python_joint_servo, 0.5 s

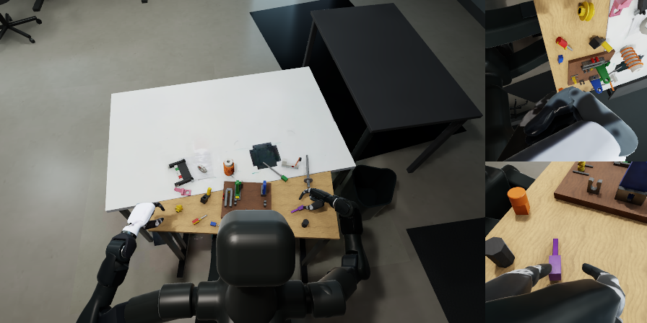R joints -26 -35 2 16 -13 -9 55, 443 -260 36, -24 73 -64, 95 32 1, 36, tips -22 102 165, -24 157 181, -27 98 112, -47 103 114, -64 103 107. L joints 10 62 23 -38 7 19 -32, 328 339 193, 16 -73 -67, 96 -6 29, 26, tips 47 110 158, 49 160 162, 42 111 103, 62 113 95, 77 117 89. Camera -90 27 1272, 52 -1 -85, -1 -100 0
right.servo_j([-0.447, -0.618, 0.033, 0.284, -0.235, -0.149, 0.963])
right.gripper.move(0.036)
right.move_thumb(-0.022, 0.102, 0.165)
right.move_index(-0.024, 0.157, 0.181)
right.move_middle(-0.027, 0.098, 0.112)
right.move_ring(-0.047, 0.103, 0.114)
right.move_little(-0.064, 0.103, 0.107)
left.servo_j([0.167, 1.088, 0.406, -0.663, 0.118, 0.339, -0.555])
left.gripper.move(0.026)
left.move_thumb(0.047, 0.110, 0.158)
left.move_index(0.049, 0.160, 0.162)
left.move_middle(0.042, 0.111, 0.103)
left.move_ring(0.062, 0.113, 0.095)
left.move_little(0.077, 0.117, 0.089)

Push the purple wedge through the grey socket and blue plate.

right.servo_j([-0.443, -0.664, 0.087, 0.304, -0.213, -0.183, 0.931])
right.gripper.move(0.032)
right.move_thumb(-0.022, 0.101, 0.165)
left.gripper.move(0.031)
left.move_index(0.049, 0.159, 0.162)
